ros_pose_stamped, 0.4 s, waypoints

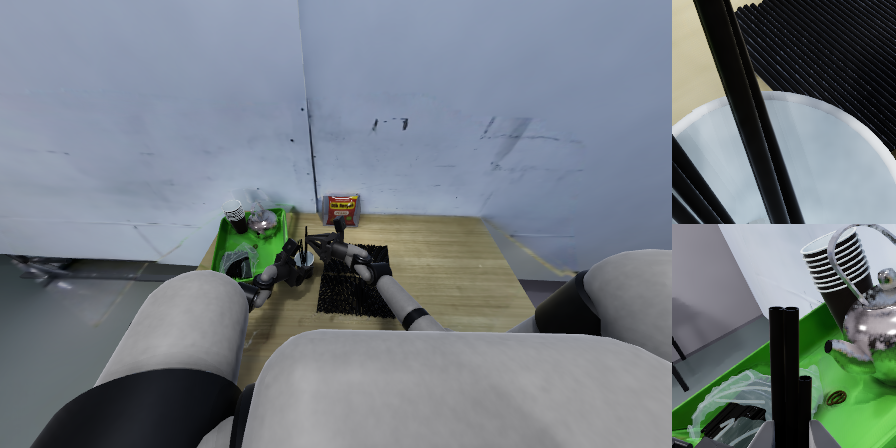R 516 155 159, 37 93 5, 86 -32 -40, 10. L 483 176 68, 64 -58 -49, -67 -74 1, 65. Base. Camera 65 61 699, 69 1 -72, 2 -100 0
right_pose: {position: {x: 0.5162, y: 0.1550, z: 0.1590}, orientation: {x: -0.638, y: -0.262, z: -0.502, w: 0.521}}
right_gripper: {position: 0.0104}
left_pose: {position: {x: 0.4833, y: 0.1759, z: 0.0680}, orientation: {x: 0.808, y: -0.308, z: 0.468, w: 0.184}}
left_gripper: {position: 0.0651}
base: {forward: 0.0000, left: 0.0000, turn_left: 0.000}

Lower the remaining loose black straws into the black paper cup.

right_pose: {position: {x: 0.5126, y: 0.1544, z: 0.1380}, orientation: {x: -0.638, y: -0.262, z: -0.503, w: 0.520}}
right_gripper: {position: 0.0086}
left_pose: {position: {x: 0.4832, y: 0.1758, z: 0.0679}, orientation: {x: 0.808, y: -0.308, z: 0.468, w: 0.184}}
left_gripper: {position: 0.0645}
base: {forward: 0.0000, left: 0.0000, turn_left: -0.001}
